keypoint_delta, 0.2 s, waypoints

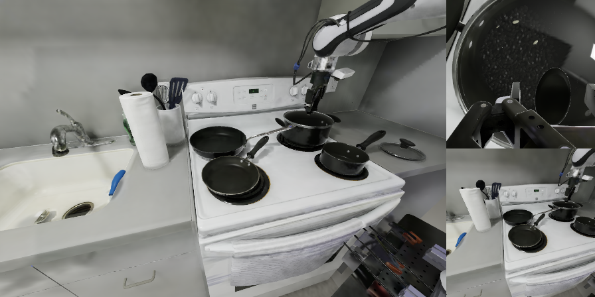R 424 245 741, 1 100 -2, -77 -1 -64, 69. Camera 404, -1 53 85, 100 2 0

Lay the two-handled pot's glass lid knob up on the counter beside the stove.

R496507501485500495512501516
